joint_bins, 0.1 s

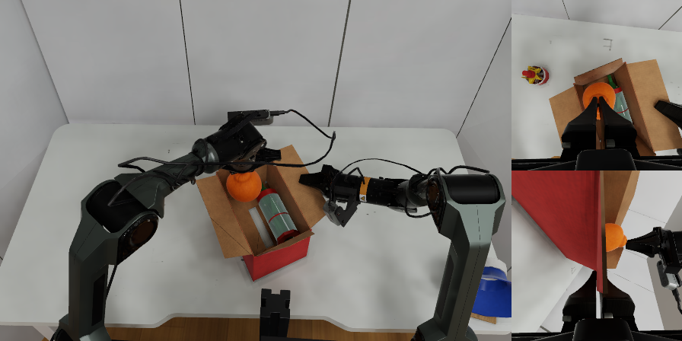R joints 2 117 -53 -76 -62 -78, 396 -95 138, 38 88 -28, -17 37 92, 3. L joints -40 115 -96 22 61 -56, 396 54 189, 43 5 -90, 11 -99 0, 3. Camera -235 9 980, 62 1 -79, 2 -100 0

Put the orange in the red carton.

128 128 128 128 128 128 0 129 130 131 129 124 125 0
